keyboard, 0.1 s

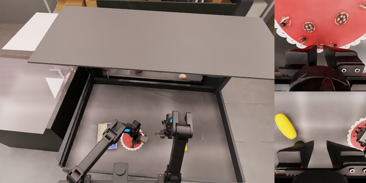R 239 1149 393, 0 100 -2, -100 0 0, 29. L 51 1329 420, 40 90 -14, 34 0 94, 15. Camera 1344, 2 82 57, 100 -2 0

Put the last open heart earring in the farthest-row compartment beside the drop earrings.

L> d1 r4 w1 x4
